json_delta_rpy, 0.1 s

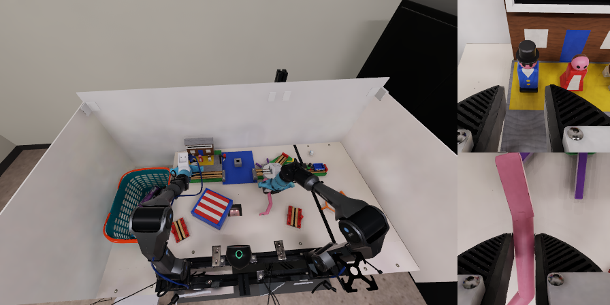R 291 -138 80, 13 16 -98, 2 -99 -15, 17. L 488 264 87, 85 -1 -53, -1 -100 0, 31. Camera -68 77 866, 62 -3 -79, -7 -100 -1

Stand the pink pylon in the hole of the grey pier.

{"right": {"position": {"x": 7.1, "y": 5.4, "z": 4.9}, "rotation": {"roll": 1.3, "pitch": -1.5, "yaw": 0.7}, "grip": 0.01}, "left": {"grip": 0.34}}
